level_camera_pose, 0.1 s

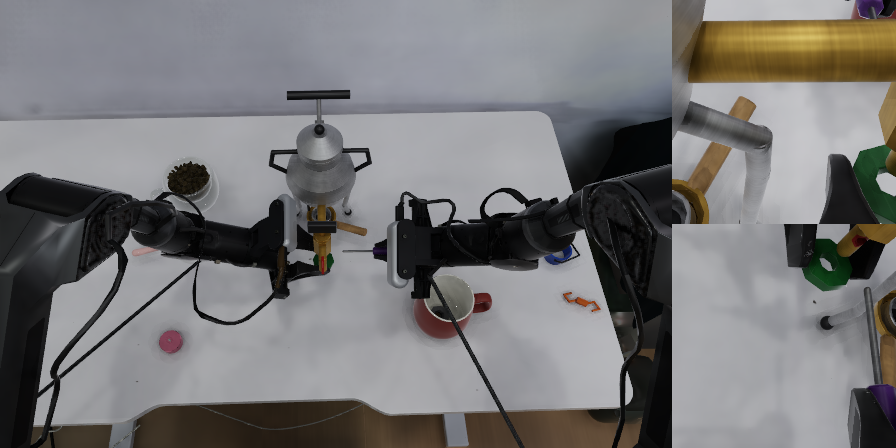R 80 721 358, -65 70 29, -1 -39 92, 11. L -19 751 357, 87 48 6, 7 0 -100, 33. Camera 850, 1 87 49, 100 -1 0
R520680339435570529499461592011 L495688339587548506507500400033

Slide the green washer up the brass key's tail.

R520680339435570529499461592000 L495686339587549507508499400000
